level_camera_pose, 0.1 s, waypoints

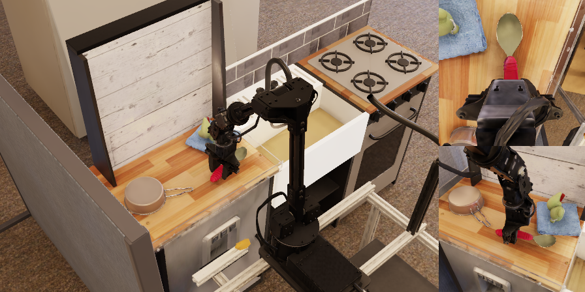R 6 965 888, -5 100 3, 76 6 -64, 23. Camera 1134, 0 71 71, 100 0 0
R501741472495600503576506436023

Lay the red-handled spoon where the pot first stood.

R501745471496600500576503435000
